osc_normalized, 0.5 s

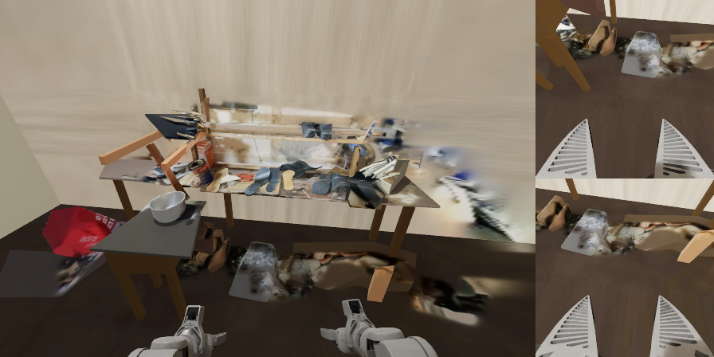R 452 -217 -167, 55 3 -83, 7 -100 1, 106. L 438 235 -169, 55 0 -84, 0 -100 0, 113. Base. Camera 35 25 642, 89 0 -46, 0 -100 -1

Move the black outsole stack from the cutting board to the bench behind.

[0.233, 0.309, 0.518, 0.035, -0.164, 0.317, -0.40, 0.170, -0.008, 0.567, -0.003, -0.174, -0.025, -0.69, 0.000, 0.000, 0.000]
